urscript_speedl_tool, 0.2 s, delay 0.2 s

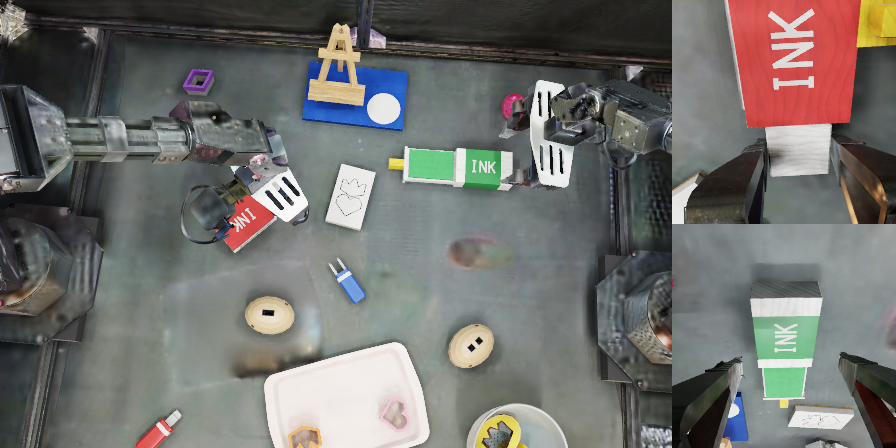R 269 937 350, -26 97 1, -6 0 -100, 64. L -82 994 308, 1 100 0, -66 1 75, 38. Camera 1015, 1 97 25, 100 -1 0

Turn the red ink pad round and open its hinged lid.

speedl(in_tool([0.000, 0.000, 0.000, 0.00, 0.00, 0.00]), a=5) # right
rq_move(0) # right
speedl(in_tool([0.003, 0.000, -0.001, 0.00, 0.00, 0.00]), a=5) # left
rq_move(255) # left
